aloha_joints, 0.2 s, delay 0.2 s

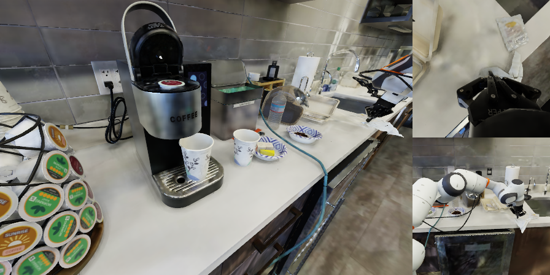R joints -22 58 -42 -72 53 134 147, 542 -629 32, 27 -23 -93, -68 -73 -2, 0. Camera 333 618 379, 72 -49 -50, -55 -84 3
[-0.388, 1.004, -0.725, -1.264, 0.928, 2.337, 2.573, 0.00]

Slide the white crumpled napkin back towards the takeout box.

[-0.387, 1.031, -0.723, -1.258, 0.954, 2.377, 2.558, 0.00]
